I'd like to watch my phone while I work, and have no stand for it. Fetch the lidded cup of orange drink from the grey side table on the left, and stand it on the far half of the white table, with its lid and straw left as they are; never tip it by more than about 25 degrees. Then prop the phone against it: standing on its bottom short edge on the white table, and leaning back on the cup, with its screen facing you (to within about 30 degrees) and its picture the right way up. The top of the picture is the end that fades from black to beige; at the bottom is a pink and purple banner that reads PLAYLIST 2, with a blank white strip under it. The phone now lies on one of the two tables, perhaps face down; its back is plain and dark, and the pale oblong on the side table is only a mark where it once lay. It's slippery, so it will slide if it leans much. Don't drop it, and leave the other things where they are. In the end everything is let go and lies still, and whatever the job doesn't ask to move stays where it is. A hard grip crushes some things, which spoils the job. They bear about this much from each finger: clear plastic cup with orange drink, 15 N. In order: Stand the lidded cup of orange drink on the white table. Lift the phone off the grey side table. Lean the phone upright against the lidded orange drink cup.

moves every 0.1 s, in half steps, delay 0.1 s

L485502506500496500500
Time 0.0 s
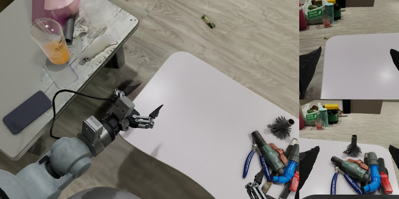C569 R592699280541524588591500458093e524680130 L507705336565528570573499432093e395679217

L472504510501492502500
L440510521503482503500
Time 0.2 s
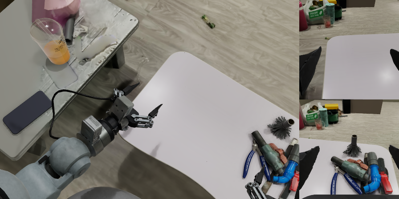C569 R592699280541524588591500458093e524680130 L504705337564528572575500434093e395678216

L415512530503474503500e478472483
L389520536503466503500e475470482
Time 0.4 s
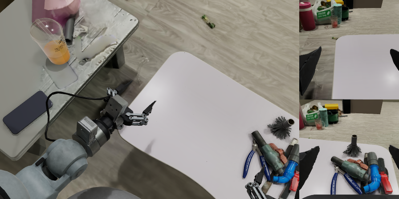C569 R592699280541524588591500458093e524680130 L496706341556527578581501442093e393676214

L378520539503462503500
L370524538503458501500
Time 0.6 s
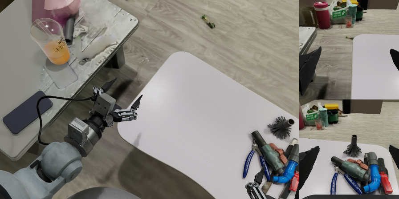C569 R592699280541524588591500458093e524680130 L483708345545526585588503453093e393674211

L369520539504458500500e497488484
L368520537504458500500e487490501
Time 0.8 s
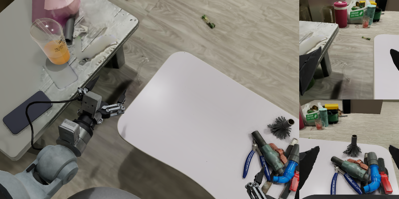C569 R592699280541524588591500458093e524680130 L466709350527524593596503471093e393673208

L370520536504460500500
L371518533504458498500
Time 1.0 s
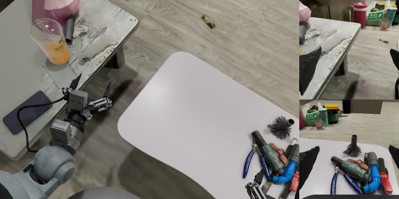C569 R592699280541524588591500458093e524680130 L456711353517523596598503482093e394673207

L367516535506456498500e505512513
L383512532507462497500e488510529
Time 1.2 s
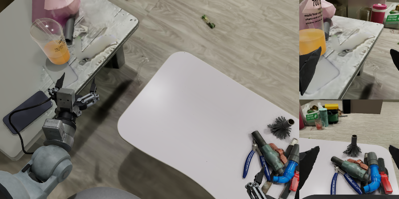C569 R592699280541524588591500458093e524680130 L442712356501521598600502499093e395674208

L403514526506468498500
L431510516504476498500
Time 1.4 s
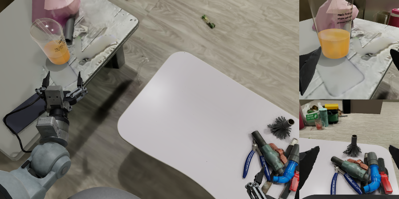C569 R592699280541524588591500458093e524680130 L432713359490519598599501510093e395675210

L453506511502484499500e485502526
L477502508502492499500e474494526
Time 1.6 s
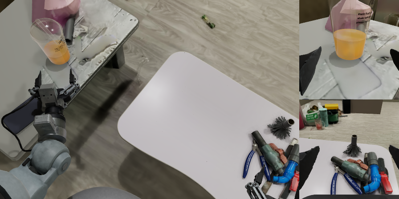C569 R592699280541524588591500458093e524680130 L426714360483518597598500517093e395676212

L497500503
L504504498
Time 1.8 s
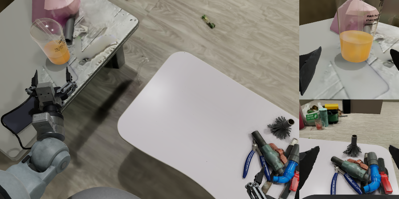C569 R592699280541524588591500458093e524680130 L426714361483517597598500518093e393676213

hold
hold
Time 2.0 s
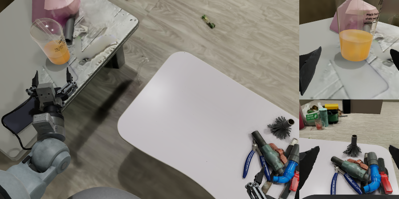C569 R592699280541524588591500458093e524680130 L426714361483517597598500518093e393676213

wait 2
L499502509
L499504518
L497508534e484506539
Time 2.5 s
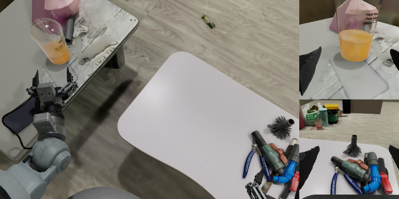C569 R592699280541524588591500458093e524680130 L426715362482517597598500518093e393677215

L496510547e483510551
L495512561498502501500
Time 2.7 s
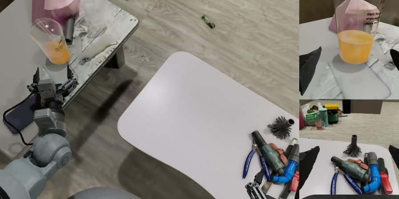C569 R592699280541524588591500458093e524680130 L425716369483518597598500517093e391678221

L491518567
L486512569
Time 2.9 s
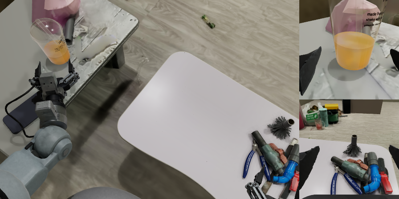C569 R592699280541524588591500458093e524680130 L425717375483518597599500517093e392681227

L486514565
L489510550
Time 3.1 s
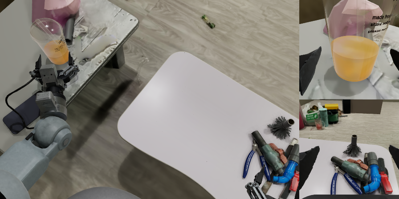C569 R592699280541524588591500458093e524680130 L424718380483518597599500517093e392682231

L489508541
L494506527
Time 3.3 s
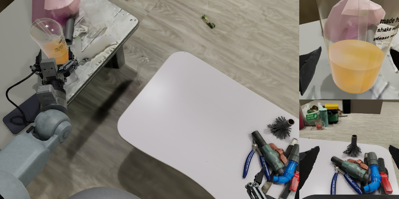C569 R592699280541524588591500458093e524680130 L423719384483518597599500517093e393683234

L494504516
L498504505500500500495
